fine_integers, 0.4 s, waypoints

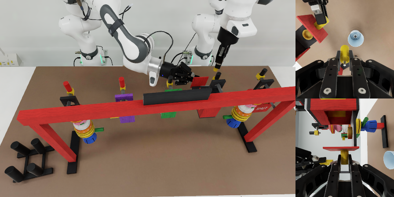R 505 202 267, 39 92 -1, 0 -1 -100, 19. L 488 285 339, 11 2 -99, -84 53 -9, 18. Camera 1047 -42 876, -58 3 -81, 3 100 2
50464,20160,26716,-15592,3183,-3183,1859,48785,28481,33920,-14717,26552,-613,1835

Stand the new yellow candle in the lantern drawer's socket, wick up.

50462,20177,26716,-15592,3179,-3181,0,56176,21770,35432,-5315,29185,166,5
